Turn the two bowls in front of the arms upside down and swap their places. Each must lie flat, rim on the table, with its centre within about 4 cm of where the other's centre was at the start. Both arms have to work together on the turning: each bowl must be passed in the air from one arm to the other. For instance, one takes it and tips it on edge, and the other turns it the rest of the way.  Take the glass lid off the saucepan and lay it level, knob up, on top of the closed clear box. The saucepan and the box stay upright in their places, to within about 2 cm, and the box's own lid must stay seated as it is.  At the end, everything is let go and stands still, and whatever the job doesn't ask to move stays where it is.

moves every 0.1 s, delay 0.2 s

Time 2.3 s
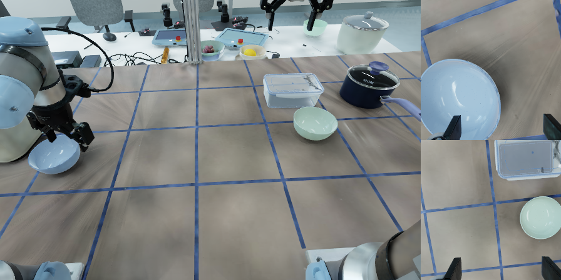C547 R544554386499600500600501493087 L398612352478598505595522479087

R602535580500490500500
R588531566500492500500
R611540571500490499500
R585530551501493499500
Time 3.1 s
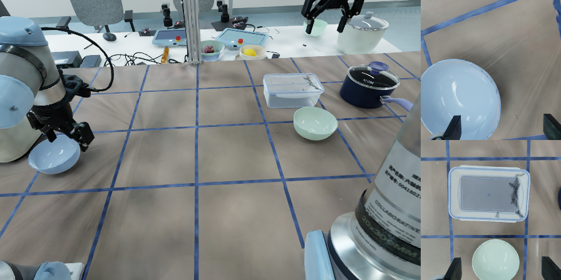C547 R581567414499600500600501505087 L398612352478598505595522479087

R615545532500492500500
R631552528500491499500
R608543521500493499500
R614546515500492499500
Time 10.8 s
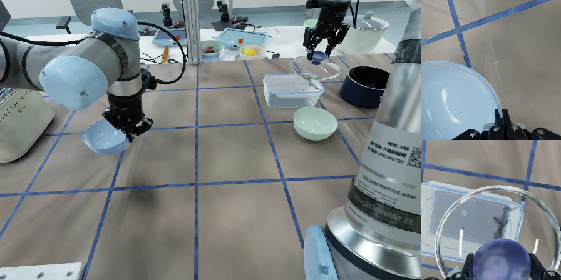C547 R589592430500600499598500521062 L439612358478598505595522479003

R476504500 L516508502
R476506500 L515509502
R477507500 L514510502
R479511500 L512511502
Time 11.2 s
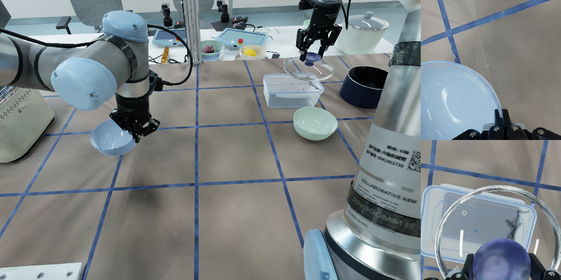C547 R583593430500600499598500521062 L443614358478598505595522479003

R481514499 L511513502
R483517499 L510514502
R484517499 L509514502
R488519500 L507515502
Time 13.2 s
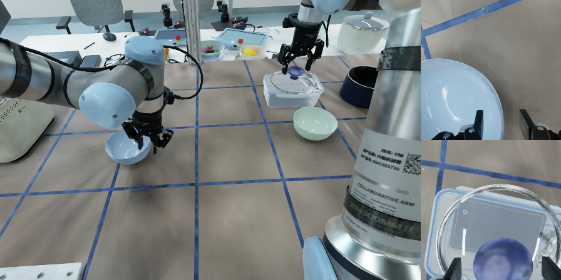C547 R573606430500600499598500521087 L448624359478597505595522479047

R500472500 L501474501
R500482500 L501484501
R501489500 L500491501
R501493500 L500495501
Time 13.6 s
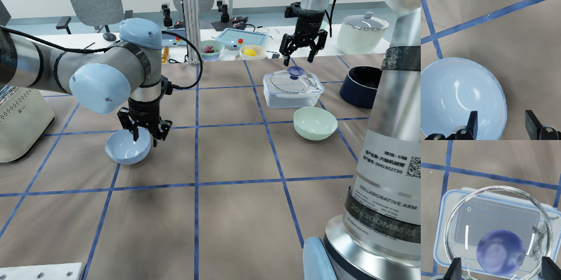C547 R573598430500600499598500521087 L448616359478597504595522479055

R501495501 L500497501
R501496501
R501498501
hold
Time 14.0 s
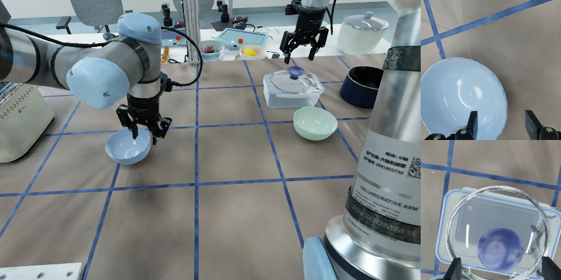C547 R573596430500600500598500521087 L448614359478597505595522479055

hold
hold
hold
hold
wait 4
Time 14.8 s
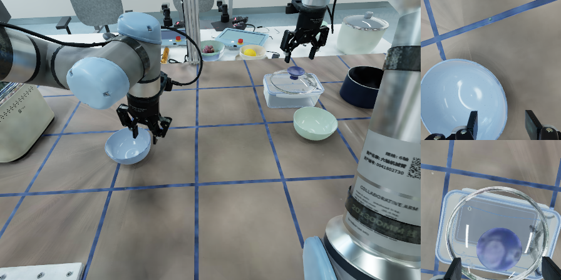C547 R573596430500600500598500521087 L448614359478598505595522479055

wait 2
R498501496
R495504488500498499500
R491507474501496497500
R487510458502493494500
R482514441503490492500
R480519425504488491500
R479523412504487490500
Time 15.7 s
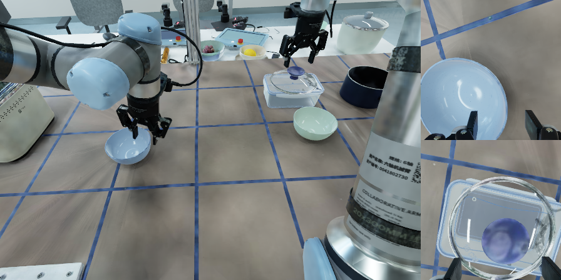C547 R572598424502600500597498524087 L448615359478597505595522479055

R479527403504486489500
R481528398504487489500
R484529398504487489500
R487527405504488490500
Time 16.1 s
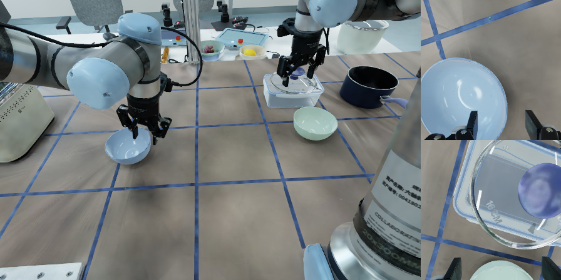C547 R567603405510599504594489534087 L448615359478597505595522479055

R491523418503490492500
R494517438503493494500
R496511459502495496500
R498506476501497497500
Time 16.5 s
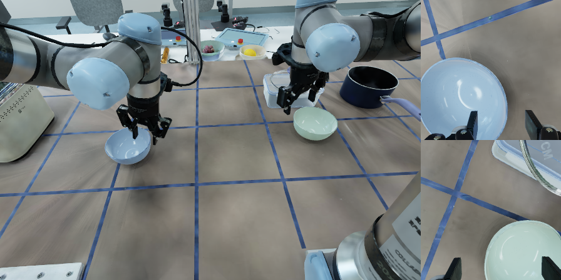C547 R564610382517598508589481542087 L448615359478597505595522479055

R499502488
R499500494
R499499498
hold
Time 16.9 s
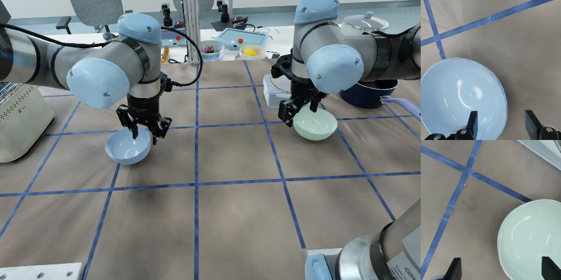C547 R564612374520598510587478545087 L448615359478597505595522479055

hold
hold
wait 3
R502506501500500501460
R503512502500500501460
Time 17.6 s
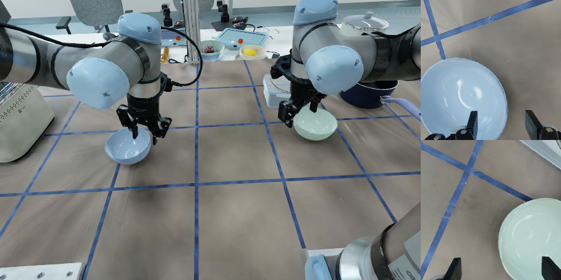C547 R564612373520597510586477545087 L448615359478597505595522479055

R504514503500500501460
R504519502
R505521502500501500460
R504521502500501500464
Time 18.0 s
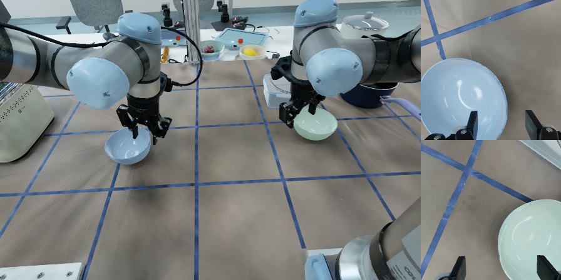C547 R564614374520597511586477545072 L448615359478597505595522479055

R505522502500500500479
R505523502500500500480
R505521501500500500484
R504518501500500500494
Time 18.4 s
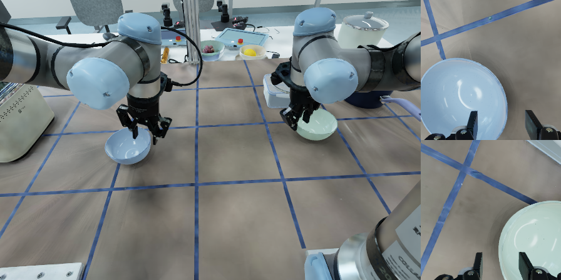C547 R565618375520597511587477545039 L448615359478597505595522479055

R503516500
R502511500499500500472
R502508500499500500472
R501505499499500500472 L500500500504503497511
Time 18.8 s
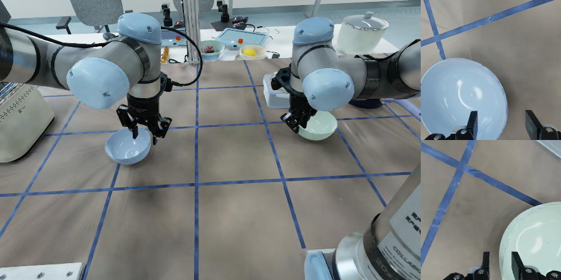C547 R566623375520597511586477545028 L448615359478597505595522479055

R501503499 L501500500507506493511
R501502500500500500480 L501500500510509490511
R501501500500500500495 L501500500512511487511
L501500500513512486500
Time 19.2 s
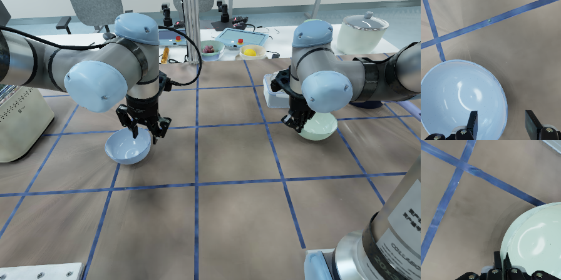C547 R566624375520597510586477545004 L448614359481598508595521477059

L501500500513512486500
R501495499 L502497500514512486500
R500489499 L502493500514512486500
R499478499497500506497 L511487501514512485500
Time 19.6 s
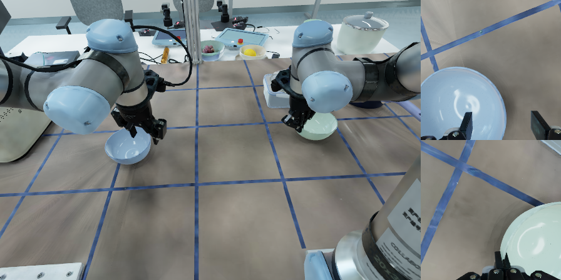C547 R566624375520597511586477545003 L449614360493598520595513470066

R497466500494500512497 L520482503514512485500
R492459501491500518497 L528478504514513485500
R489456501489500523497 L533476505514513485500
R484455501488500526497 L536474505514513485500
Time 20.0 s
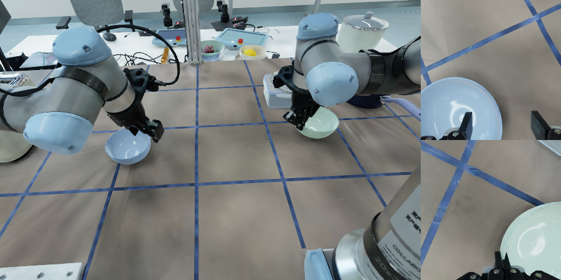C547 R566620375516598508587482546003 L451612360507595531592506462066

R480455501487500528497 L537474505514512485500
R476456502487501529497 L537474505514512486500
R473456502486501529497 L537474505514512486500
R471457503486501529497 L537474505514512486500
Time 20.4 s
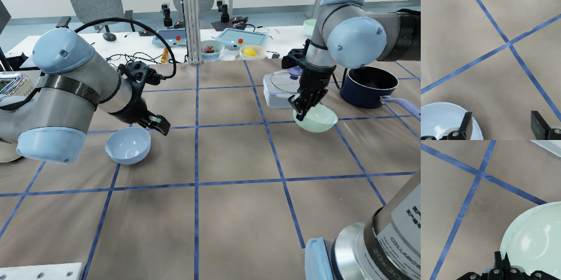C547 R563610375496600497588505546003 L459606362522589541588500453066

R470458503486500529497 L537474505514513485500
R469459503486500529497 L537474504514513485500
R469459503486500529497 L538474504514513485500
R469459504486500529497 L538474504514512485500
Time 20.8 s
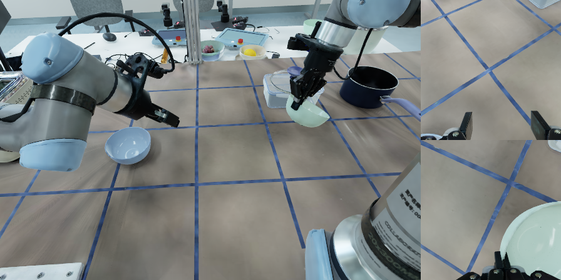C547 R556600375472595485584532544003 L468599364537580548583496444066

R469459504486501529497 L538474504514512485500
R470459504486501529497 L537474504513512485500
R470458504486501529497 L537474504513512486500
R470458504486501529497 L537474504513513486500
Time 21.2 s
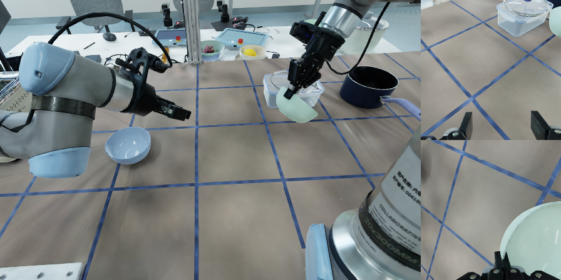C547 R549591376451583474574556538003 L477592365551568553576494435066

R470458504486500529497 L537474504514513486500
R470458504486500529497 L537473505514513485500
R470458505486500529497 L537473505514513485500
R471459505486501529497 L537473504514512485500
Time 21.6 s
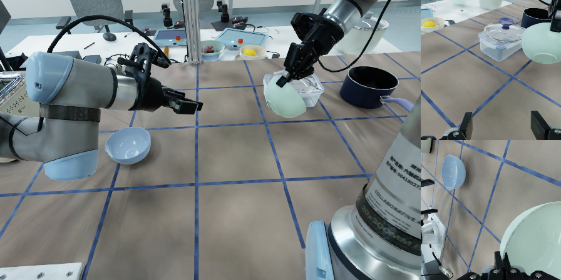C547 R541582376433565465558576530003 L486586367564555554568493427066

R471459505486501529497 L537473504514512485500
R471459505486501529497 L537474504514512485500
R471458505486501529497 L538474503514513485500
R471458505486500528497 L538474503514513486500
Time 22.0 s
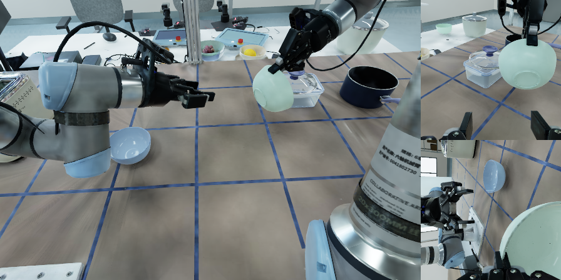C547 R534572377420542458537591519003 L495579368575540553559495419066

R471458505486500528497 L538474503514513486500
R478468504489500521497 L529481502510510489500
R485478503492500515497 L519487501507507493500
R491487502495501508497 L511494500504504496500
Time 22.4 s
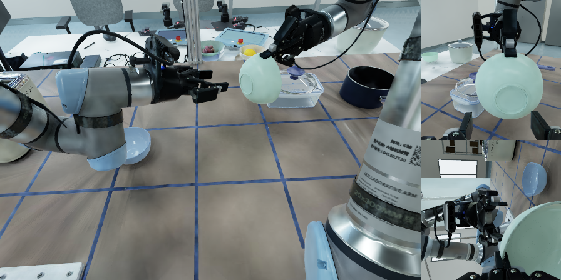C547 R528562378413517454515599508003 L504572370584524548550498413066

R495493501498500504497 L506497499502502498500
R497496501 L503499499
R498498501 L502500499
R498499500
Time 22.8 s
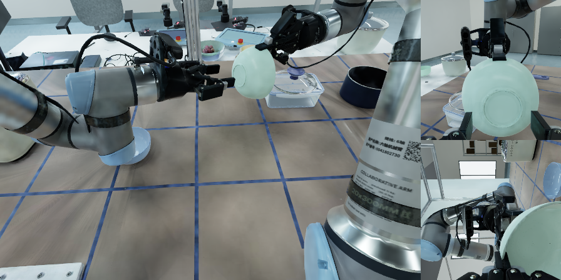C547 R525558378411506454505600503003 L508570370587518546546500411066

hold
hold
hold
hold
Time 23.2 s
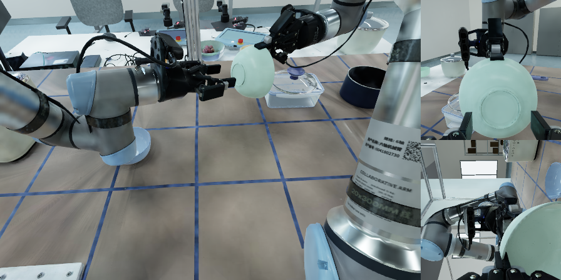C547 R524558378411505454505600502003 L508570370588517545546501411066

hold
L502501501
L505502502
L507503504
L506502504
L507502504
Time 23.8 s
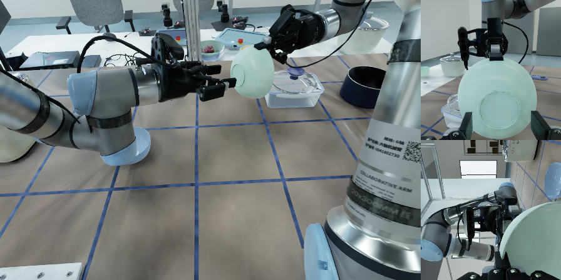C547 R524558378412506454505600503003 L509570370588517545546500411066

L507502504
L507502504
L507502504
L506502503
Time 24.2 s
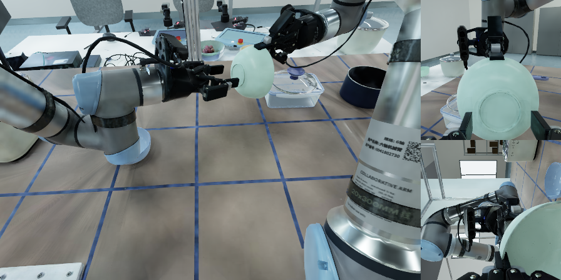C547 R524558378412506454505600503003 L510571371588517545546500411066

L505501503
L505501503
L505501503
L505501503
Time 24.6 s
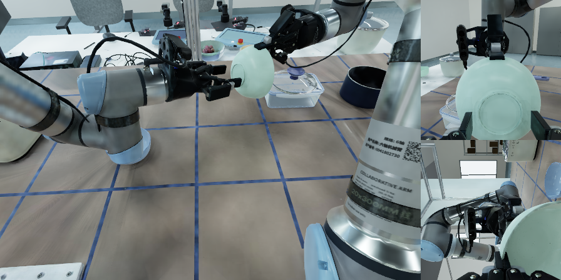C547 R524558378412506454505600503003 L512571372588517545546500411066

L504501503
L504501503
L504501503
L503501503
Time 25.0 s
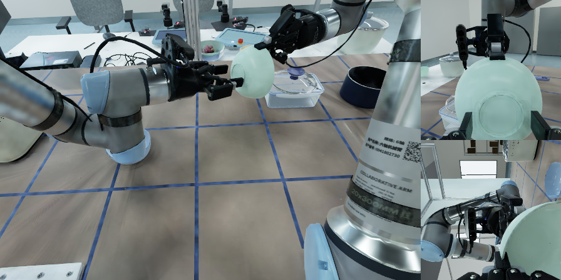C547 R524558378412505454505600503003 L513571372588517545546500411066

L503501502
L503501502
L504501502
L504501502
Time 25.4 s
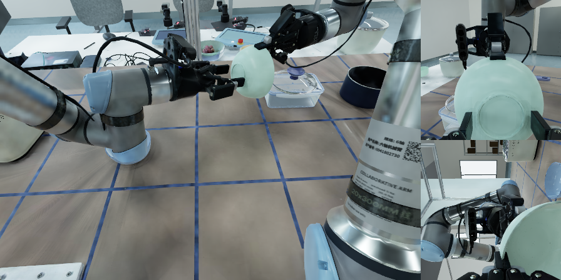C547 R524558378412506454505600503003 L514572373588517545546500411066

L504501503
L504500503
L503500502
L502500502
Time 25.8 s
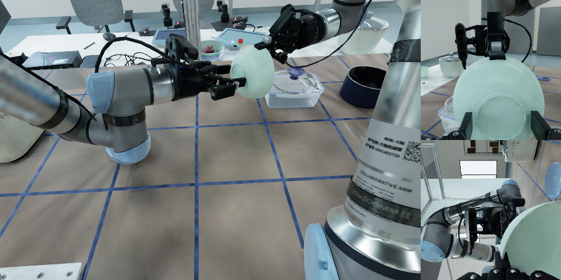C547 R524558378412506454505600503003 L515572373588517545546500411066

L501500501500499500478
L500500501500499500478
L500500501500499500478
hold
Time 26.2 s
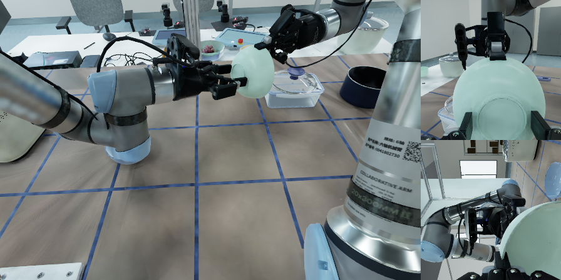C547 R524558378412506454505600503003 L515572373587517545546500411066

L500500500500500500489
L500500500500500500490
L500500500500500500490
hold
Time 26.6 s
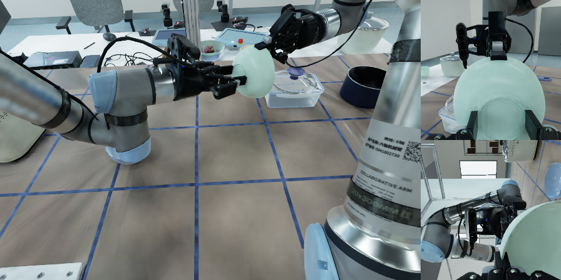C547 R525558378411506454505600503003 L515572374587518546546500411054

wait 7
R500500500499500500540
R500500500499500500540
R500500500500500500540
R500500500500500500540
R510492505500500500540 L489492494
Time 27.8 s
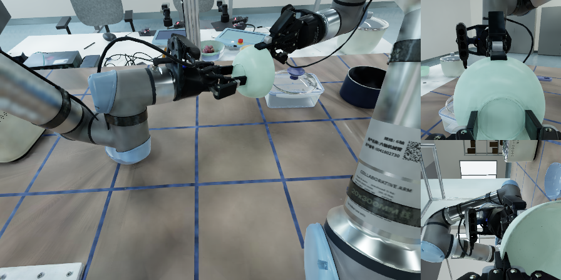C547 R525558378411506454505600503006 L515572374587518546547500411054

R521485511500500500540 L478484489
R521485510500500500526 L479485489
R517488508500500500523 L483488491
R510493505500500500520 L489493495
